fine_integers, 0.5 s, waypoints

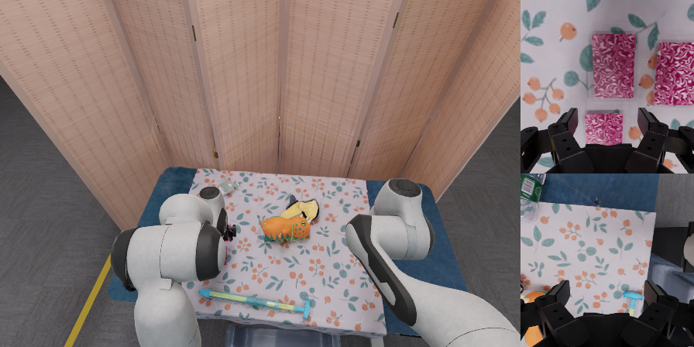R 331 -254 301, -2 0 -100, -100 3 2, 85. L 504 259 51, -1 0 -100, -7 100 0, 69. Camera -67 51 1134, 66 4 -75, 3 -100 -2
33070,-25449,30101,21857,-22418,-178,8495,50395,25895,5115,1047,-31326,-60,6889

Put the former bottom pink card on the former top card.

33072,-25449,30103,21857,-22418,-177,8494,45087,26225,4952,1010,-31365,-62,6942
